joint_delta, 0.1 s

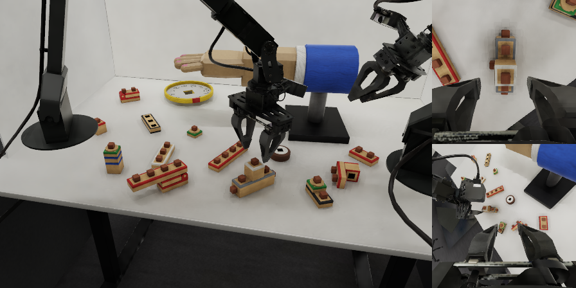R joints -18 -19 52 42 67 -82, 225 -229 209, 13 61 -79, 72 -60 -35, 46. L joints -64 15 26 -1 48 -19, 157 -30 101, 0 -1 -100, -71 -70 1, 56. Camera -451 -73 476, 84 17 -52, 20 -98 0

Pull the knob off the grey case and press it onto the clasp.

R500500500500500500499 L502519508493475507501
